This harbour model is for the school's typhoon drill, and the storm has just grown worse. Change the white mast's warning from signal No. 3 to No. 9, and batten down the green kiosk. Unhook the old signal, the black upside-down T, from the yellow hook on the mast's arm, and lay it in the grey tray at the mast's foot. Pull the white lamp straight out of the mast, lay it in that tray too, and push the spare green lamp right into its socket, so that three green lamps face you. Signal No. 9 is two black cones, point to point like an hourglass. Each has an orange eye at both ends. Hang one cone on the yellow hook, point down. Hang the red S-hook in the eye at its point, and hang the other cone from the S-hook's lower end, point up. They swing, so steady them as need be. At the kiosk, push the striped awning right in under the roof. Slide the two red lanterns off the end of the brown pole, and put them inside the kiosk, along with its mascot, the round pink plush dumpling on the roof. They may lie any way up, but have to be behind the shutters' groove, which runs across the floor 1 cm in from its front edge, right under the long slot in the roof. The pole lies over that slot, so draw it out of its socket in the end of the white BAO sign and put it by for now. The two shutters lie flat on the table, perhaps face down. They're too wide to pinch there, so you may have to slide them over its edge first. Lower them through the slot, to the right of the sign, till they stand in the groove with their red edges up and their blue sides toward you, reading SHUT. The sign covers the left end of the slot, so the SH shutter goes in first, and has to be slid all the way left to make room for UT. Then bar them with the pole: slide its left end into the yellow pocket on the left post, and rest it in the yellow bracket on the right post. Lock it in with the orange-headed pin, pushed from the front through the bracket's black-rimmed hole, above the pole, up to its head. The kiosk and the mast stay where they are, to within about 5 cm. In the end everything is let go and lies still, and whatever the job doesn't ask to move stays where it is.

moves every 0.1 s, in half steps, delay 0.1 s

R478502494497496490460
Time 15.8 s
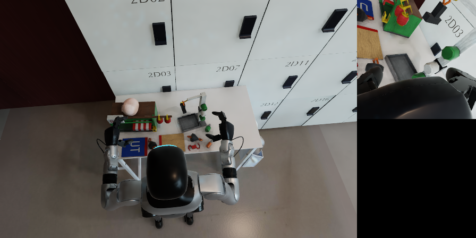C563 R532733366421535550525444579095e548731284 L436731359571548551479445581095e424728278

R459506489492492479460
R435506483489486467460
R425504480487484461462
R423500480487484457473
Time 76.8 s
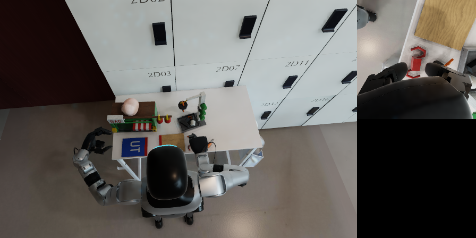C563 R514760347489597523461474588026e556720302 L416727344597516518481502598057e420724282

hold
hold
hold
hold
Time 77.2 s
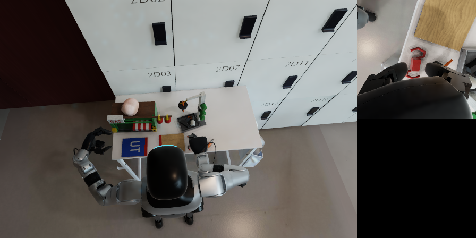C563 R514760346488597523460474588026e556721302 L416727344597516518481502598057e420724282

hold
R498510502
R498520504
R500526506
R502526506
R502522506
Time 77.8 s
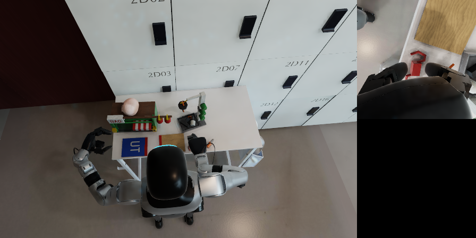C563 R513764347488596524459473587026e555722302 L416727344597516518481502598057e420724282

R503518506
R503516506
R502516506
R502512504
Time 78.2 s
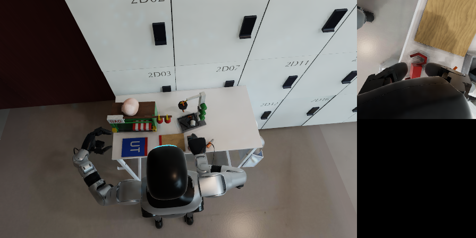C563 R512766348488596524459473587026e554723301 L416727344597516518481502598057e420724282

R504508502
R506504498494506500500
R506504497490510497500
R506504495488514497500
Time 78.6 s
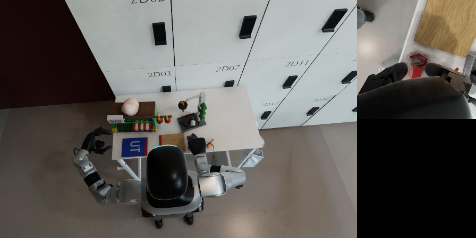C563 R513767347489597522461476589026e553724302 L416727344597516518481502598057e420724282

R504502494488512497500
R504502494488510501500
R504502496487508507500
R504502496487508511500
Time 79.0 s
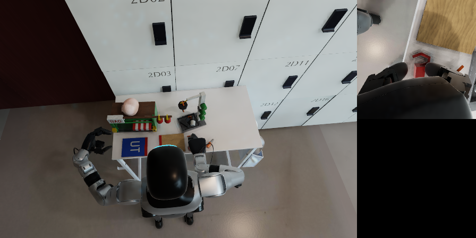C563 R513767346490598517467481592026e552724302 L416727344597516518481502598057e420724282

R504502496487508511500
R504502496487508511500
R504504496487508511500
R504504494487508511500
